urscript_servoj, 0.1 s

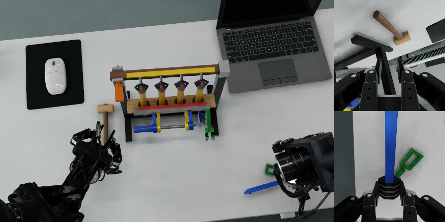R joints 87 -24 -48 94 49 -35 -20, 286 -292 58, 3 -25 -97, 98 20 -3, 36. L joints -58 25 26 -79 99 17 32, 446 181 84, 75 -27 -60, 49 83 25, 29. Camera 93 54 1212, 33 -3 -94, -9 -100 0
servoj([1.5164, -0.4233, -0.8464, 1.6357, 0.8548, -0.6121, -0.3544]) # right
rq_move(150) # right
servoj([-1.0131, 0.4297, 0.4499, -1.3829, 1.7226, 0.3032, 0.5632]) # left
rq_move(171) # left

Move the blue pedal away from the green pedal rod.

servoj([1.4588, -0.4516, -0.7640, 1.6762, 1.0173, -0.7530, -0.2475]) # right
rq_move(255) # right
servoj([-0.8995, 0.3592, 0.3904, -1.3209, 1.6767, 0.4110, 0.6575]) # left
rq_move(169) # left
